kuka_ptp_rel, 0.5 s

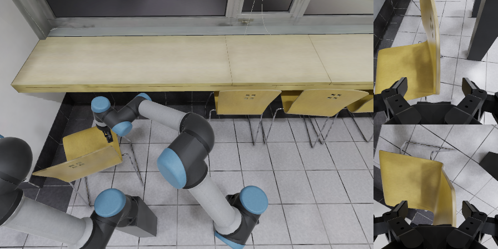R joints -129 -51 72 -124 -83 111, 370 415 142, 4 25 -97, -86 -49 -17, 85. L joints -113 -64 93 -92 -116 155, 179 790 126, 26 -54 -80, -96 -20 -18, 85. Camera -187 -21 1090, 54 0 -84, -2 -100 -1

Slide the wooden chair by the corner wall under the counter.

R: PTP_REL {A1 1.90, A2 -0.10, A3 0.36, A4 -0.61, A5 -0.28, A6 1.68}
R: GRIP(85.0)
L: GRIP(85.0)
